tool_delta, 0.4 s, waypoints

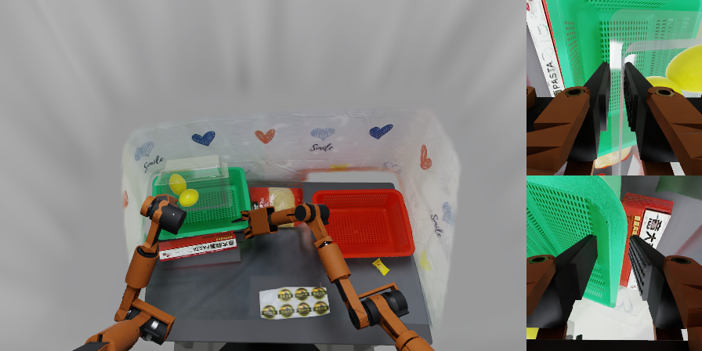R -72 1225 495, -62 77 18, 16 35 -92, 29. L -263 1127 504, 0 93 37, -13 -36 92, 11. Camera 1330, 1 87 50, 100 -2 0

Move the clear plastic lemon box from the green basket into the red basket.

R491507376510534502495 L378479501502499502497
